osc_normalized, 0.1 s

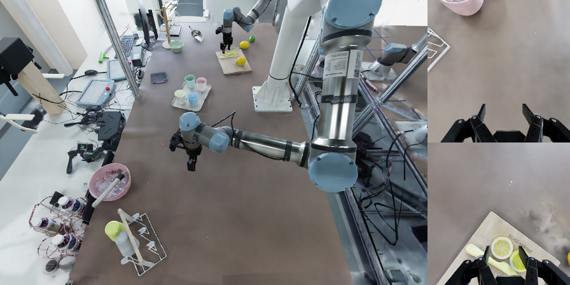R 320 -563 46, 0 0 -100, -65 -76 0, 71. L 498 635 161, 0 0 -100, -18 -98 0, 87. Camera 400 1125 1028, 1 -58 -82, -100 -2 0

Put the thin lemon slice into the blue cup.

[-0.001, 0.001, -0.020, 0.000, 0.000, 0.000, -0.61, 0.000, 0.000, 0.000, 0.000, 0.000, 0.000, -1.00]
